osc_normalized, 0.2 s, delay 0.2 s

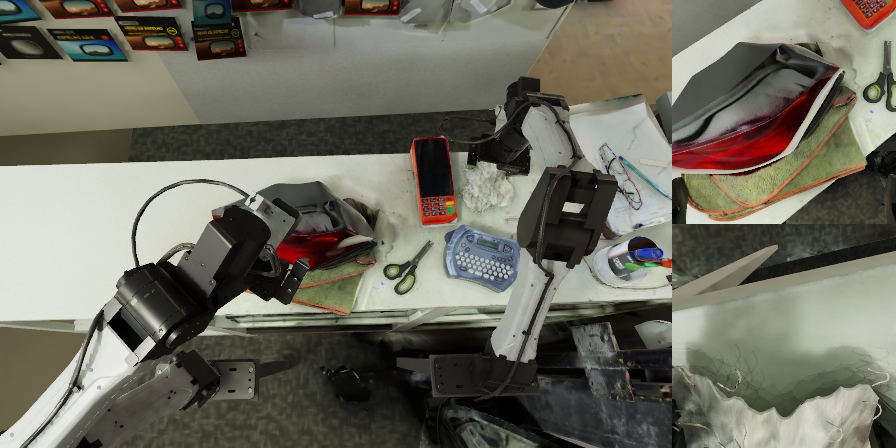R 457 -352 15, 1 4 -100, -22 -97 -4, 88. L 207 102 282, 49 -34 -80, -57 -82 -1, 98. Camera 45 4 890, 31 1 -95, -2 -100 -1

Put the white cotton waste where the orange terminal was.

[-0.002, 0.000, 0.020, 0.000, 0.000, 0.000, -0.62, 0.000, 0.000, 0.000, 0.000, 0.000, 0.000, -1.00]
